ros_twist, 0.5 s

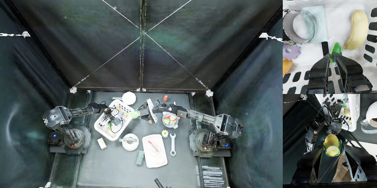R 123 18 283, 1 85 -52, -69 -37 -62, 43. L 140 233 33, -16 -8 -98, -83 56 9, 6. Camera -228 1 1248, 45 0 -89, 2 -100 1

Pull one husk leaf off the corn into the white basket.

right_twist: {linear: {x: 0.000, y: 0.000, z: 0.000}, angular: {x: 0.00, y: 0.00, z: 0.00}}
right_gripper: {position: 0.000}
left_twist: {linear: {x: 0.001, y: 0.000, z: 0.001}, angular: {x: 0.00, y: 0.00, z: -0.01}}
left_gripper: {position: 0.019}
